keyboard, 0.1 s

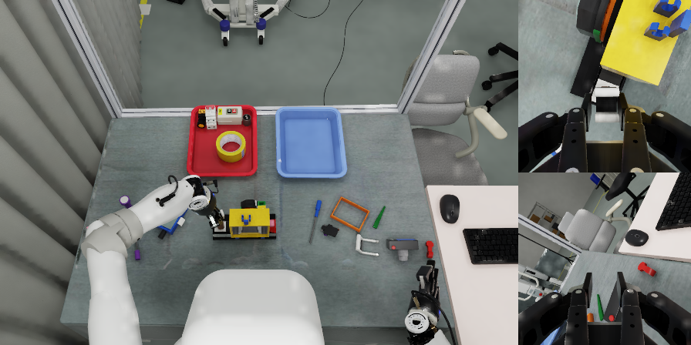R 498 1129 328, 44 26 86, 44 77 -46, 32. L -126 1151 500, 24 97 10, 37 0 -93, 30. Camera 1292, 0 87 49, 100 0 0

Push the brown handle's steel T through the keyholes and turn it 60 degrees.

L> a1 r5 x1
